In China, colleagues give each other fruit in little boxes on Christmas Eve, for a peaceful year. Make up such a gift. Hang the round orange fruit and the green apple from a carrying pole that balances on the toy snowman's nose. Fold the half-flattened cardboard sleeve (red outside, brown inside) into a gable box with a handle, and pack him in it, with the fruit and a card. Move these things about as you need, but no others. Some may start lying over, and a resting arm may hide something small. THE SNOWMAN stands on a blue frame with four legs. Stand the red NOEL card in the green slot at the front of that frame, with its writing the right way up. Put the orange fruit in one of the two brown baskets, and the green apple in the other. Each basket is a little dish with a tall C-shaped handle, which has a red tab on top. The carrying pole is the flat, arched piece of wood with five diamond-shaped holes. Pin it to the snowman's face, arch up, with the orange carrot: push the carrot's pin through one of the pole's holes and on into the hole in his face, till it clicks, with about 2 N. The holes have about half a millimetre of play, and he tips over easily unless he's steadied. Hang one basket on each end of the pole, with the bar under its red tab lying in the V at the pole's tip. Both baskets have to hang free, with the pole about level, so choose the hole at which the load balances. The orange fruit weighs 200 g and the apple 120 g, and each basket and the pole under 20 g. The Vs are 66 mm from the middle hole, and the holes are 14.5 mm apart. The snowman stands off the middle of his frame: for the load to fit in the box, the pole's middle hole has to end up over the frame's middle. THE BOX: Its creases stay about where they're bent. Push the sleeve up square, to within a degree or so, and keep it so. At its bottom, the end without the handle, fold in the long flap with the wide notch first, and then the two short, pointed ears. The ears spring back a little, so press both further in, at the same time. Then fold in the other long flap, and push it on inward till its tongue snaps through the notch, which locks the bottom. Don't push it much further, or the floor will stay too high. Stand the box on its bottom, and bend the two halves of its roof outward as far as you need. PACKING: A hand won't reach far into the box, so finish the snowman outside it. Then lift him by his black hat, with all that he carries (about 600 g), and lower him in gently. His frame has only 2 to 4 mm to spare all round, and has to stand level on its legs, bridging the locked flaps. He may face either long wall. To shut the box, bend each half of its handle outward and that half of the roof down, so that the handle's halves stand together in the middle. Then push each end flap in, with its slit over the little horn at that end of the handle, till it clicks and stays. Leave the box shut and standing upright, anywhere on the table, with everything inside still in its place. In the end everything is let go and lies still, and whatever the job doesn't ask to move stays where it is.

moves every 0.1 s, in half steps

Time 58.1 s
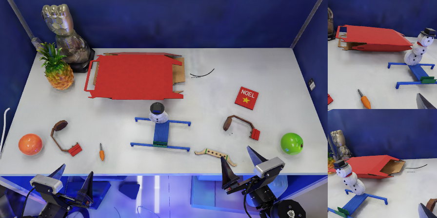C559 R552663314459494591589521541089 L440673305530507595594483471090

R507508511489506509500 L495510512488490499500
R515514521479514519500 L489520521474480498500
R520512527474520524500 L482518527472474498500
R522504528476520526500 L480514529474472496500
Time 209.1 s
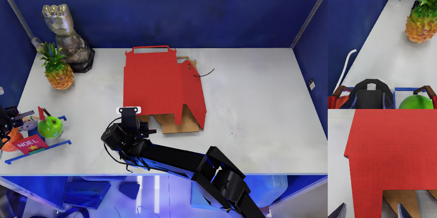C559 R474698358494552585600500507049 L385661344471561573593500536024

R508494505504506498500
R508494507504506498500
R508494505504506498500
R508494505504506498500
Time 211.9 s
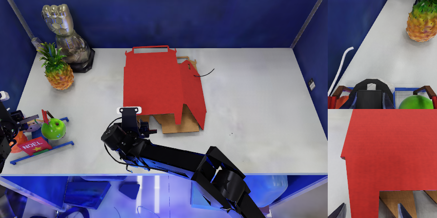C559 R474697358496551586600499505049 L385668345470559575593500537024

R502496502 L500514496
R502496504 L500514494
R502494504 L502514494
R502494504 L502514496
R502494504 L502514494
R502494502 L502514494
R502494502 L502514494
R502494502 L502514494
R502494502 L500514496
R502496502 L500514494
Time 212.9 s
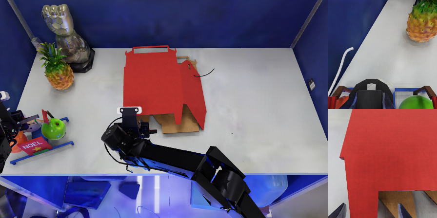C559 R475697358496551586600500505049 L385668345470559575593500537024

R500496502 L500514494
L500512494
L500512494
L500512494
L500512494
L500514494
L500512494
L500512494
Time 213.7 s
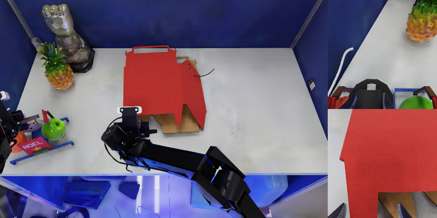C559 R475697358496550586600500504049 L385668345470559575593500537024

L500512494494500500521
L500512494494500500521
L500514494494500500517
L503524488490500497500
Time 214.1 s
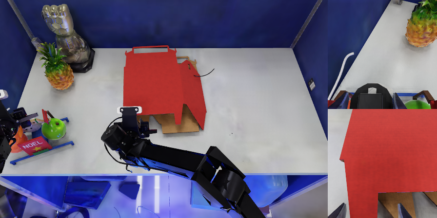C559 R475697358496550586600500504049 L384666346470556577593500537043

L503526486488500497500
L505528486488500497500
L505528486488500497500
L505528486488500497500
L505528486488500497500
L505528486488500497500
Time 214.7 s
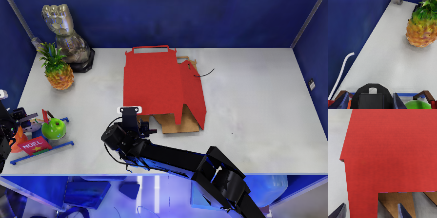C559 R475697358496550586600500504049 L384666346469556577593500537043

L505524488488500497500
L505524488490500497500
L505524488490500497500
L505522490490500497500
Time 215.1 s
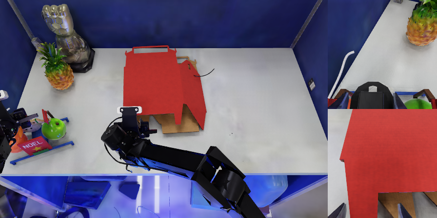C559 R475697358496550586600500504049 L384666346469557576593500537043

L505520490490500497500
L505522490490500497500
L505520490492500497500
L505520490492500497500
L505520490492500497500
L503520490492500497500
L503520490492500497500
L503520490492500497500
L503520492492500497500
L503520490492500497500
L503518492492500497500
L503518492492500497500
L503516492492500497500
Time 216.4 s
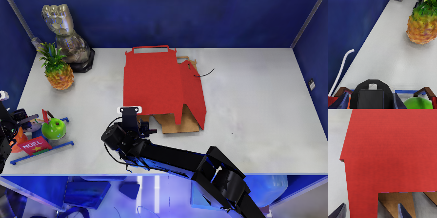C559 R475697358496550586600500504049 L385667346470558576593500537043

L503516492492500497500
L502516494494500498500
L502514494
L502512494
L502514494
L502514494
L502514494
L502512494
L502512494
L502512496
L502512496
L502512496
L502512496
R502480474 L505486486
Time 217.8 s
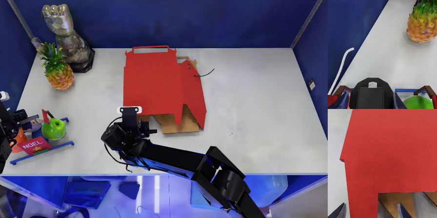C559 R475697358497550586600500504049 L385668345470559575593500537043

R504460446 L510458477
R508448434500500502500 L512432469
R516452439498500504500 L515430463
R548476465493498516500 L529452454
